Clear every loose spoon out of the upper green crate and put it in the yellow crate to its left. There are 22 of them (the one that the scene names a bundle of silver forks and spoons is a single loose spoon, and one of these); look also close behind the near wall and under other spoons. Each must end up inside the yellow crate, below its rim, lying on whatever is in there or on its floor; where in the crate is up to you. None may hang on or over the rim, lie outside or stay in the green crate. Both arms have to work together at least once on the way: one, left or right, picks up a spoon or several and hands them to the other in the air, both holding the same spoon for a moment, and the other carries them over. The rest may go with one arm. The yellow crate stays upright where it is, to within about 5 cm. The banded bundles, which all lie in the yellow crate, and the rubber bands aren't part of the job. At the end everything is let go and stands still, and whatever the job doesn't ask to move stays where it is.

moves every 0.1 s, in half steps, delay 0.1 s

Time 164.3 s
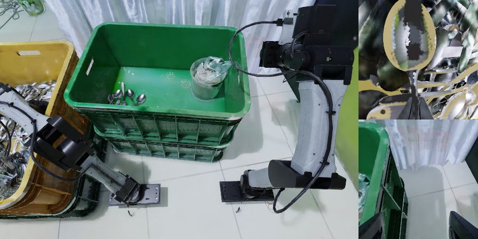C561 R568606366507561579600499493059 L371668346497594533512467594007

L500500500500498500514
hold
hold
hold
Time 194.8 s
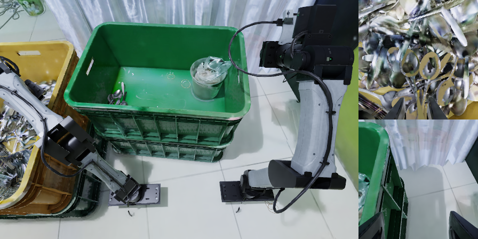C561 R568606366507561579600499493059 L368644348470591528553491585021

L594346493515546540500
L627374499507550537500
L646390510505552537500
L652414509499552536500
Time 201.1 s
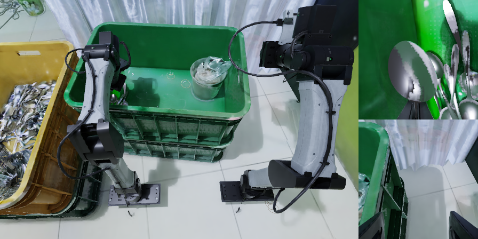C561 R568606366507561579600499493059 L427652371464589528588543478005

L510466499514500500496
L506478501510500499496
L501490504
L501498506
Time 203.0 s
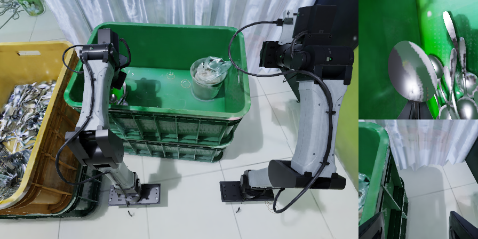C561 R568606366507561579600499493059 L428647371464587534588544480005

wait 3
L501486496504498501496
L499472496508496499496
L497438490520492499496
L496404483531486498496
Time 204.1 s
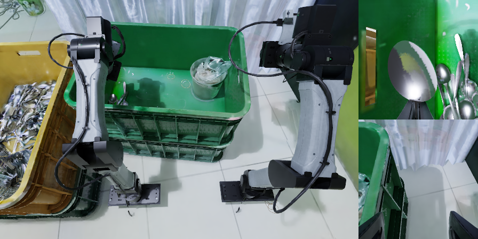C561 R568606366507561579600499493059 L428624369463576554590544500005

L445346432553466495496
L427362432551462495496
L394396433543460496496
L377416439537460495496
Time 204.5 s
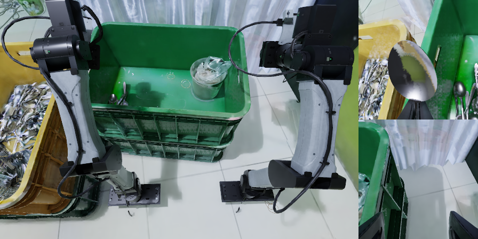C561 R568606366507561579600499493059 L417600361453559565588539528005

L361452453529462492496
L358474473526466489496
L363520496517470480496
L369548515514472474496
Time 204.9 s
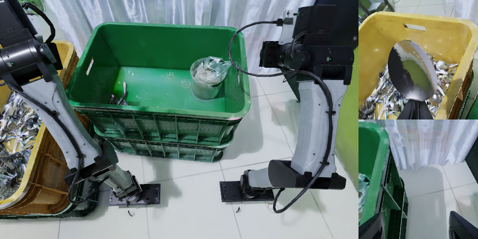C561 R568606366507561579600499493059 L395596351440555558579532552005

L386578525511474465496
L399598529509472461496
L415616529508470457496
L424624528506468454496
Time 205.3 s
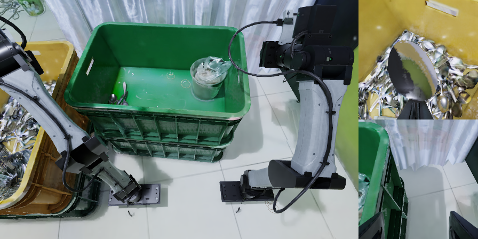C561 R568606366507561579600499493059 L376611353443567547574517565005

L438632526506466454496
L446636525504464454496
L471644522502464454496
L485642524502462456496
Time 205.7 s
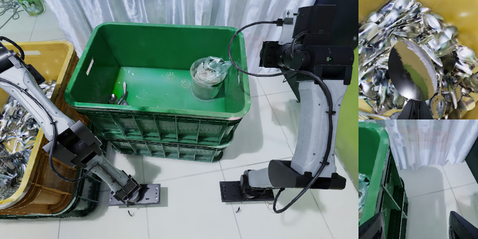C561 R568606366507561579600499493059 L368635356455582536564502576005

L500634518501464460496
L504620517501466466496
L504596515502470472496
L502582512501474476496
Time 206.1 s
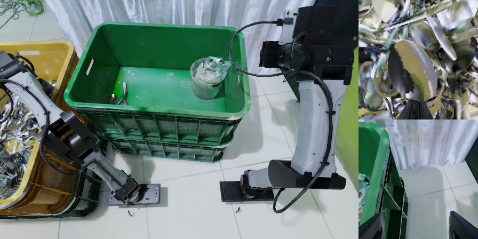C561 R568606366507561579600499493059 L368659358471592525548491587005

L499560508502480484496
L501548504502486486496
L501528504501490492496
L499514504503494496496
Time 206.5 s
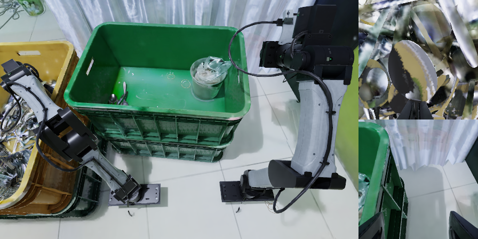C561 R568606366507561579600499493059 L369667359476594523541488591005

L500510502
L500510500
L500510500
L500508500
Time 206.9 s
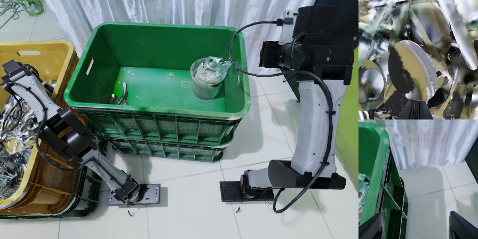C561 R568606366507561579600499493059 L369667359477594524539487591005

L500506500
L498504500
hold
hold
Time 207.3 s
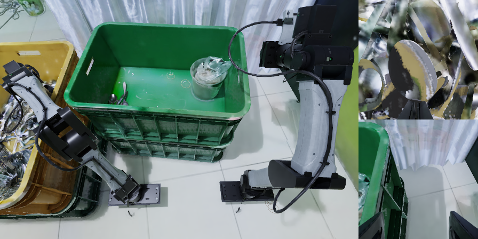C561 R568606366507561579600499493059 L369668359477594524539486591005

hold
L498500500498500500518
L498500500498500500518
L500500498498500500513
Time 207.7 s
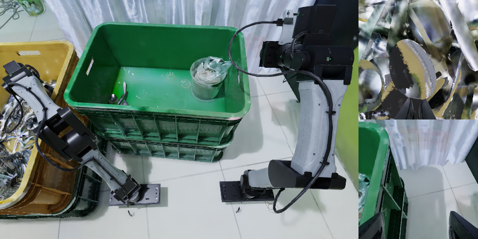C561 R568606366507561579600499493059 L369668359477594524539486591015

hold
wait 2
L500484500502502502500
L500470500504504503500
L500436500509506507500
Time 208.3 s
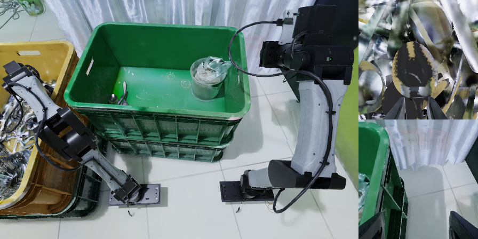C561 R568606366507561579600499493059 L369668359477594524539486591021

L502408498515510512500
L507374493520516517500
L512348485524520519500
L525322479529524524500
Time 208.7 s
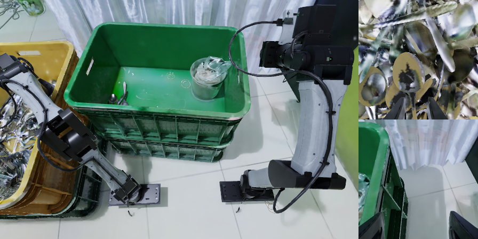C561 R568606366507561579600499493059 L367658361472591530543484589021

L540310473530526528500
L576324472527530528507
L600342475521534525507
L630376481513540522510
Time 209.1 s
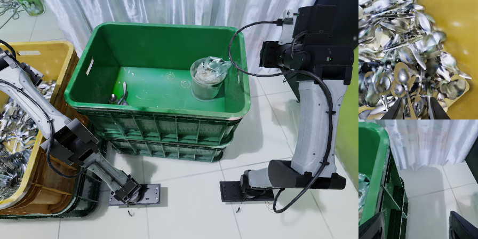C561 R568606366507561579600499493059 L370631359462581545554479582026

L650398492509544519506
L666426494502548516509
L669444493498546516507
L665468492494548515510
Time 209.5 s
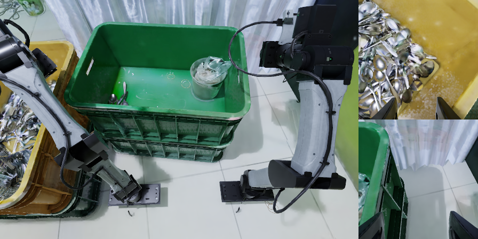C561 R568606366507561579600499493059 L396614359467574559575482564039

L661484489490548515506
L653508488484548512509
L646526492480548511506
L632552494475548509510
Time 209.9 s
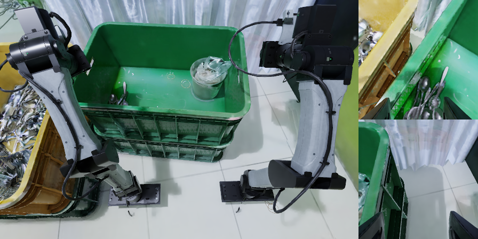C561 R568606366507561579600499493059 L421613361479576562589489544049

L622566496471550506507
L596566495473544506506
L579560495475542505500
L551552493479534505500
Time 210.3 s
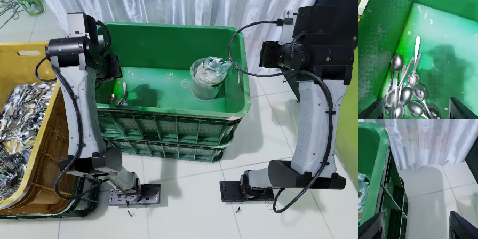C561 R568606366507561579600499493059 L441625362492585552598496520059

L535544493483530504500
L523536495486524502500
L519528496490520501500
L515514496494516499500
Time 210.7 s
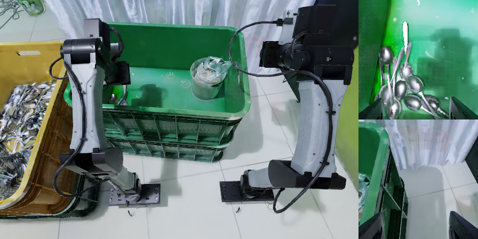C561 R568606366507561579600499493059 L445632361496590544600501508059

L513508496496512497500
L513502496500510498500
L511502495500508498500
L511502495500506498500
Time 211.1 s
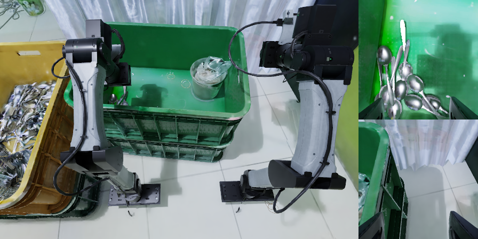C561 R568606366507561579600499493059 L446633361496590543600501506059

L511500495501506496500
L509496495503504496500
L506496497
L505494497
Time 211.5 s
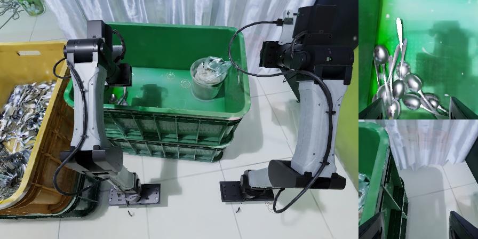C561 R568606366507561579600499493059 L447634361498591542600500504059

L502492498
L500492498
L500494500
hold
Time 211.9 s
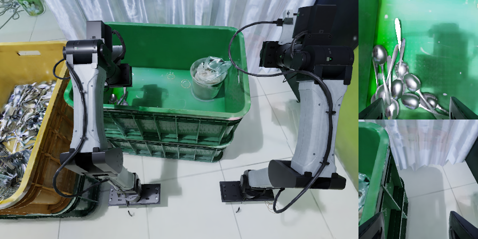C561 R568606366507561579600499493059 L447633360499590543600500503059

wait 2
L500508500496496499500
L500516498492492497500
L501534490485482492500
L500552484476472487500
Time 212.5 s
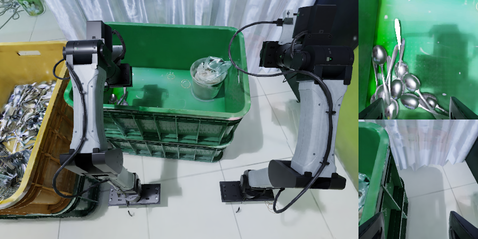C561 R568606366507561579600499493059 L447633360499590543600499504059

L503572476466458483489
L506582471461450479489
L509594463455444478482
L510596459451440475487
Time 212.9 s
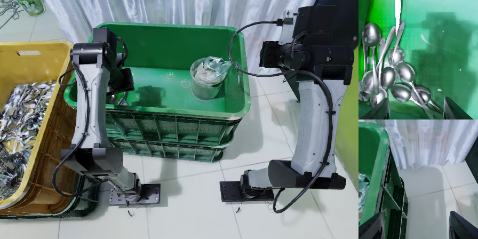C561 R568606366507561579600499493059 L448642357500595531597493521046

L508584459455442478481
L508572459458446480487
L505560460464454485486
L501550462467458488492
